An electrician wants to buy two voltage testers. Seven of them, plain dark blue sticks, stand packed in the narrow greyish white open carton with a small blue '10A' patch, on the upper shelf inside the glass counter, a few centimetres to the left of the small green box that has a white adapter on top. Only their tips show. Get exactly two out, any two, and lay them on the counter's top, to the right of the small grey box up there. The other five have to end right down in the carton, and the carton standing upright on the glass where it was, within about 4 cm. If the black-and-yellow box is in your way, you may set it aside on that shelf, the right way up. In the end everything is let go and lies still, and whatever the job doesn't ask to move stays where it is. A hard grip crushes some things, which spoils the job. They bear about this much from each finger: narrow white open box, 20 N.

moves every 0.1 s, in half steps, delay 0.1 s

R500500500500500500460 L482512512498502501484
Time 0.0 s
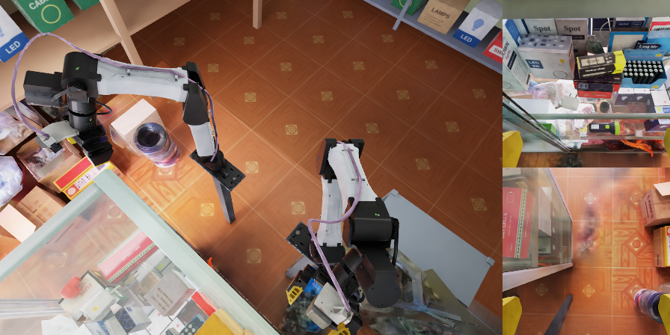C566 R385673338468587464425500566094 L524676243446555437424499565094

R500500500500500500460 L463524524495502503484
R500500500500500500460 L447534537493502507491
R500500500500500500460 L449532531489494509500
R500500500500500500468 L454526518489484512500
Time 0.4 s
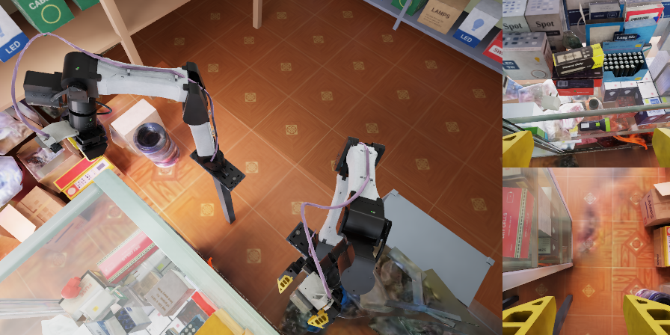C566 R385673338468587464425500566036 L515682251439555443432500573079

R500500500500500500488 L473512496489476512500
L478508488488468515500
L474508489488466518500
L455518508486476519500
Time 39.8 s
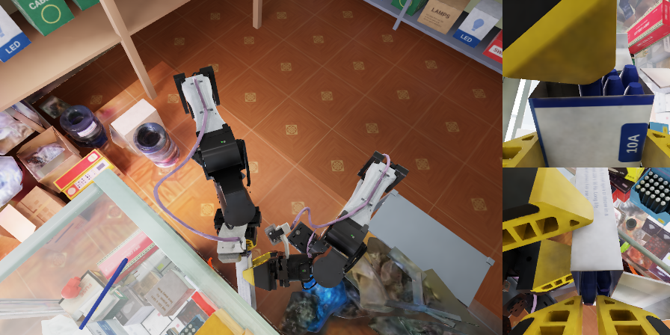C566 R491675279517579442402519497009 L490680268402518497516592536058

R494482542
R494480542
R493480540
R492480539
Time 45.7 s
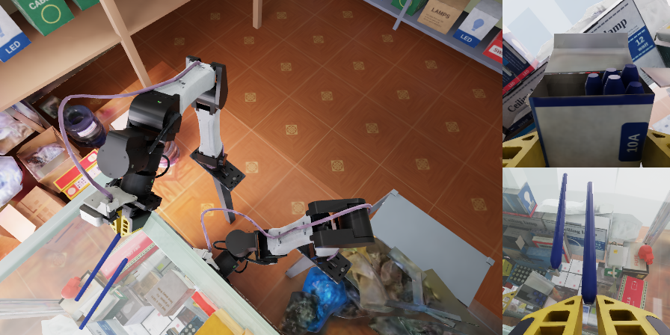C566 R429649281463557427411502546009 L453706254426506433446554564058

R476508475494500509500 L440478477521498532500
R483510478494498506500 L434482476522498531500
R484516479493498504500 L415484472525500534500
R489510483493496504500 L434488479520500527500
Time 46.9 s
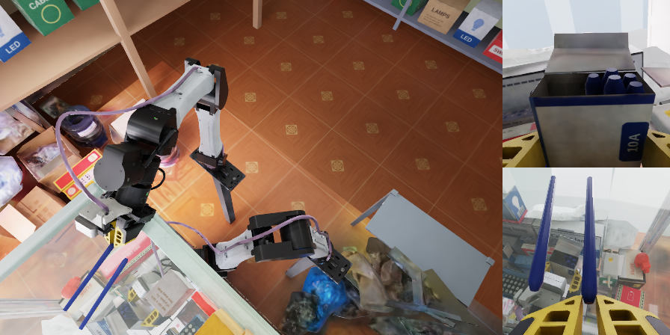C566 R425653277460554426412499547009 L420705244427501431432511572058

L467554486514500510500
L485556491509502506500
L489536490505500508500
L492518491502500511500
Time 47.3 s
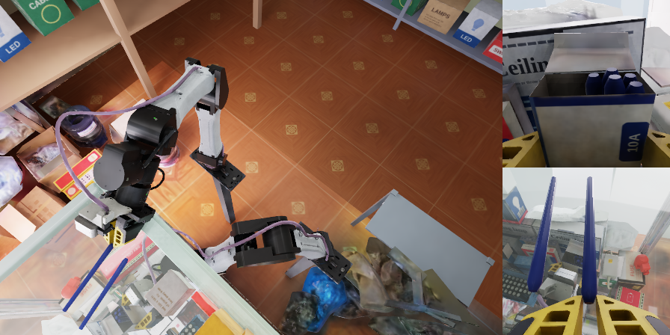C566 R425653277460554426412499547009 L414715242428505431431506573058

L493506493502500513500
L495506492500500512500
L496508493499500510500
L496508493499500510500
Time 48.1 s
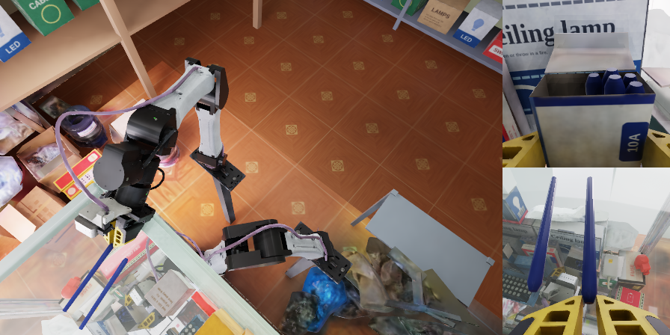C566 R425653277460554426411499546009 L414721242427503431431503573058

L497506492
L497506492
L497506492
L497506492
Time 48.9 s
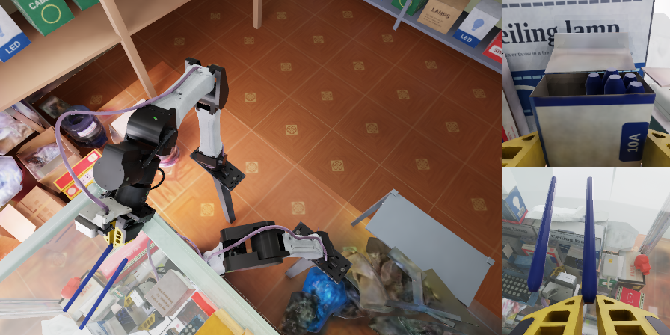C566 R425653277460554426411499546009 L414721241428501431431501572058

L498504501
L500504500
L500504500
L500504500
L500504500
L500504500
hold
L500504500
R501500502500500500517 L500504500501500497514
R501500502500500500517 L500504500501500497510
R502500499500500500511 L500502500500500500505
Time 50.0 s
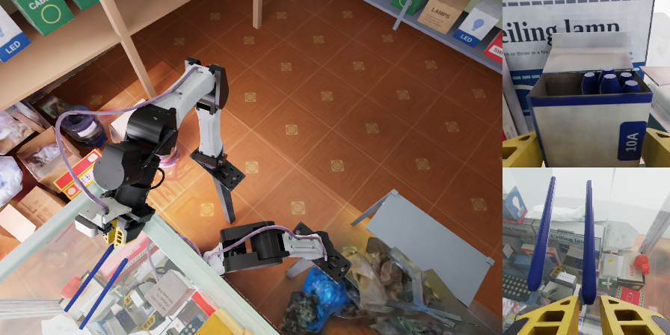C566 R425653277460554426412499547019 L413722241427501431431501573066

hold
hold
hold
hold
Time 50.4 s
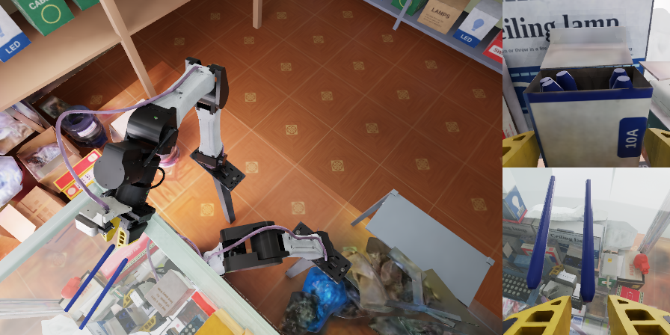C566 R425653277460554426412499547025 L413722241427502431431501573068

R504488507 L512490511502500499500
R507476515 L524482522
R512462526 L543474541506500494500
R515448531 L561458553509498492500
R511450521 L546446549508500497500
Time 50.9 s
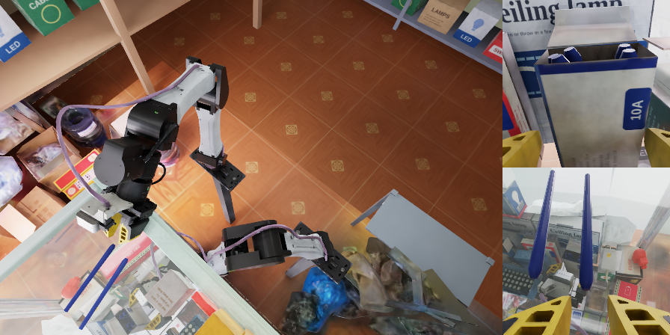C566 R426651280461556427412498547025 L417724243427506432432503573068

R510456515494500502500 L544450545509498499500
R508466509 L546474537508496495500
R507466507494500502500 L552494536508494487500
R507464503492500503500 L546490534507496488500
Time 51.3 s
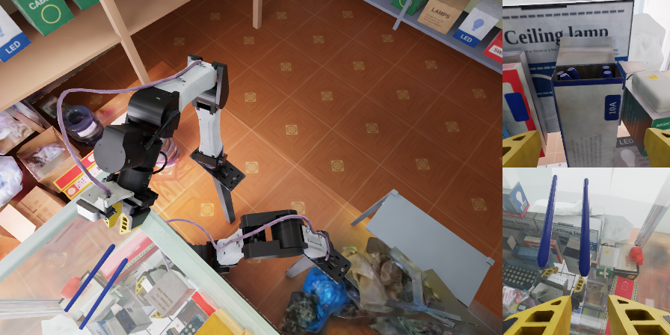C566 R427647284461557428412498547025 L423718250426510433433501574068

R504468499492500503500 L538484530507496493500
R502470496491500501500 L536484522506494494500
R501474494491500501500 L534488519504494495500
R500476493491500501500 L533492517503496493500
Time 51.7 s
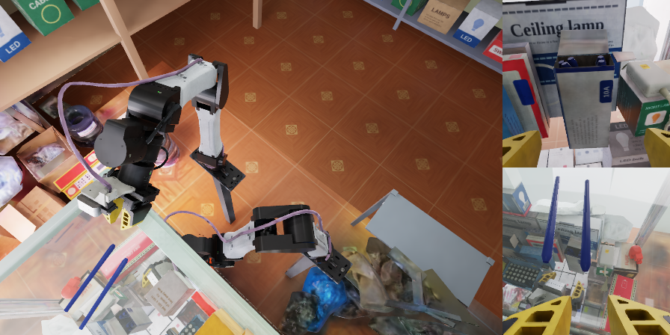C566 R428646285461557428411498546025 L427716254427515433433501574068

R499476491491500501500 L533490517504496495500
R499474491489500502500 L530486516502496496500
R496472491489502502500 L528484518
R497476492491502504500 L525486512
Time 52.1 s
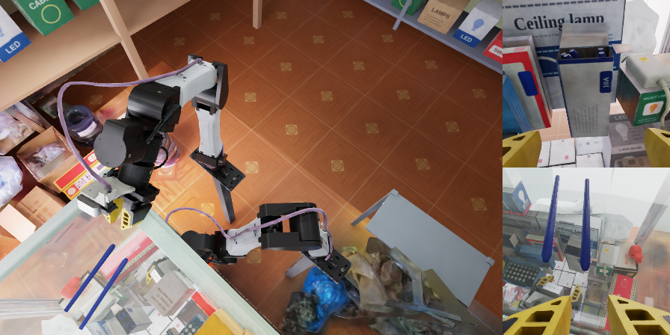C566 R428645285461557428411498546025 L429717256427518433433501574068

R497480492492500503500 L522490507
R500488493 L519488504
R499492496 L518486505
R501496497 L518486505
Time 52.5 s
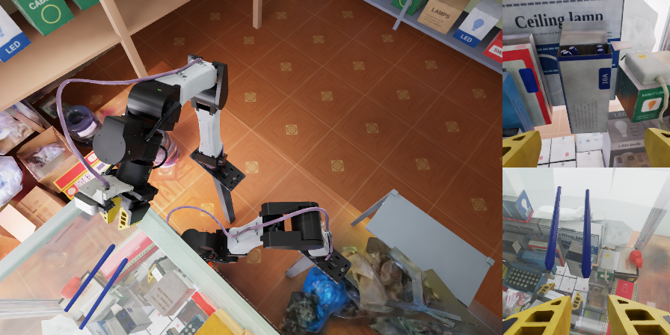C566 R428643284461555426411499547025 L430717257428518433433501574068

L518486505
L512486504
L507490503
hold
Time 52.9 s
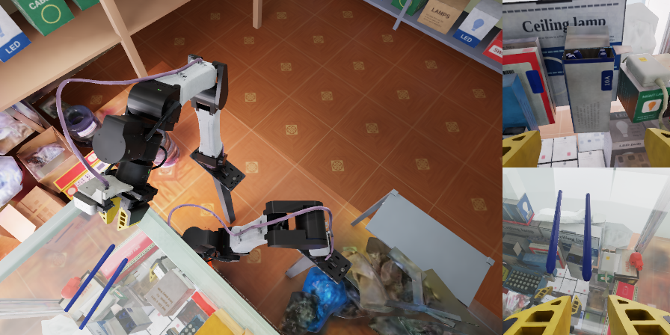C566 R428643284461554426411499546025 L432715258428517433432501573068

L503504501
hold
hold
hold
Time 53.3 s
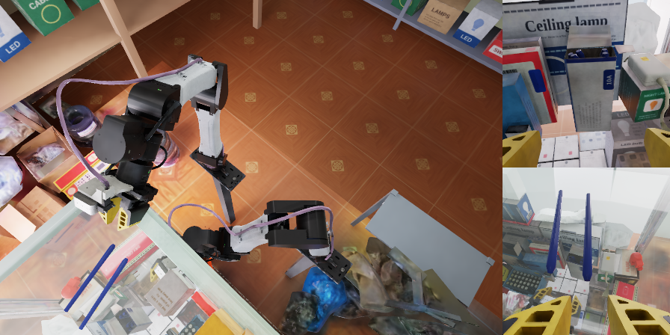C566 R428643284461554426411499546025 L432715258429518432431502573068

hold
hold
hold
hold
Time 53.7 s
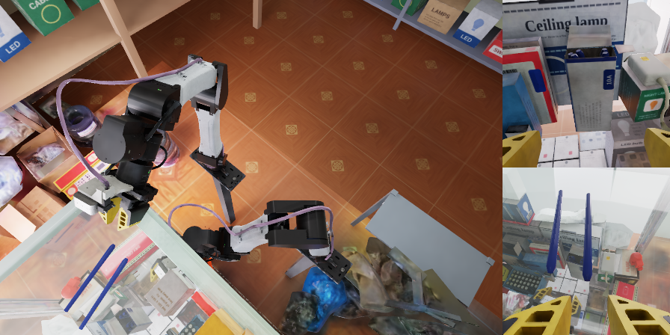C566 R428643284461554426411499546025 L432715258429518432431502573068

hold
hold
hold
hold
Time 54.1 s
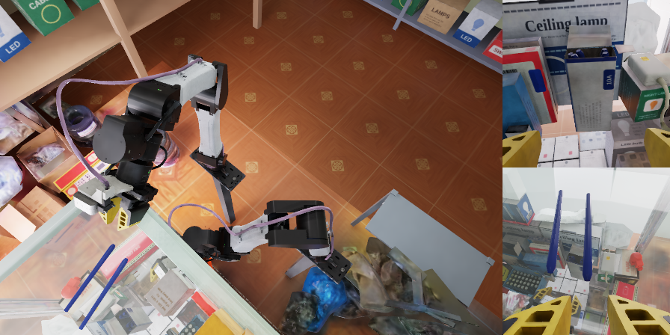C566 R428643284461554426411499546025 L432715258429518432431502573068

hold
hold
hold
hold
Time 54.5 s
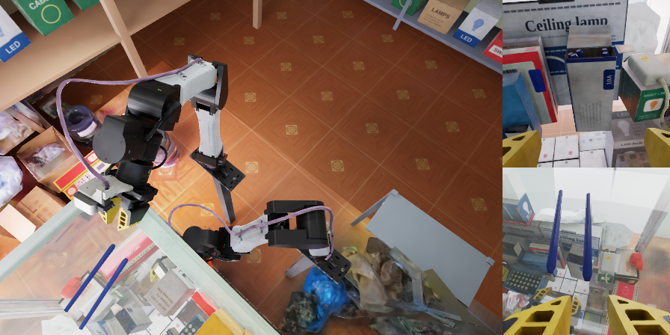C566 R428643284461554426411499546025 L432715258429518432431502573068

done
